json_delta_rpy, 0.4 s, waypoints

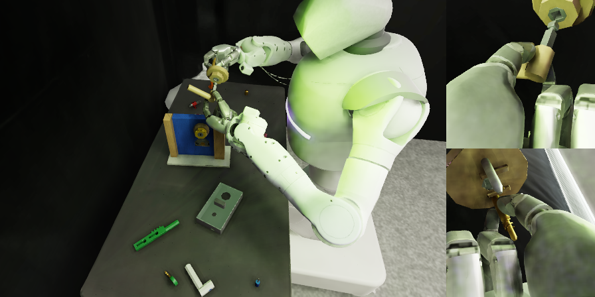R 442 -111 377, 24 97 -4, -94 24 25, 6, tips -45 -84 193, -43 -96 192, -29 -73 101, -9 -76 96, 11 -84 87. L 440 -6 329, 22 -87 44, 42 -32 -85, 19, tips -43 83 193, -44 111 194, -23 80 98, -2 81 92, 15 86 84. Camera 364 727 826, 4 -70 -72, -100 -5 0

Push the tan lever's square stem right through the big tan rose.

{"right": {"position": {"x": 1.7, "y": 6.2, "z": -3.1}, "rotation": {"roll": 0.2, "pitch": -0.5, "yaw": 1.1}, "grip": 0.00, "thumb": {"thumb_x": 0.0, "thumb_y": 0.3, "thumb_z": 0.1}, "index": {"index_x": -0.1, "index_y": -0.1, "index_z": 0.1}}, "left": {"position": {"x": 0.0, "y": -0.2, "z": -0.2}, "rotation": {"roll": 0.0, "pitch": 0.1, "yaw": 0.0}, "grip": 0.00, "thumb": {"thumb_x": 0.0, "thumb_y": -0.1, "thumb_z": 0.1}, "index": {"index_x": 0.1, "index_y": -0.3, "index_z": -0.1}, "middle": {"middle_x": -0.1, "middle_y": 0.1, "middle_z": -0.1}}}
